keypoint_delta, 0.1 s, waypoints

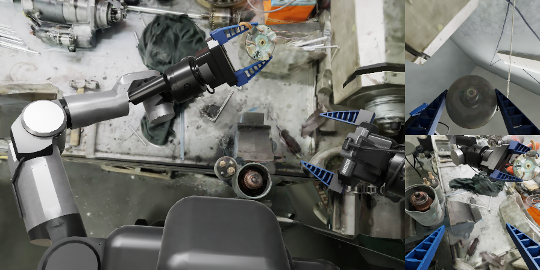R 236 665 115, -65 64 41, 36 -22 91, 100. L 125 662 329, 88 -34 33, -47 -58 67, 77. Camera 983, 0 98 19, 100 0 0

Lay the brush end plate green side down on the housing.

R496498425501503479475489493 L500501500517522473480475528
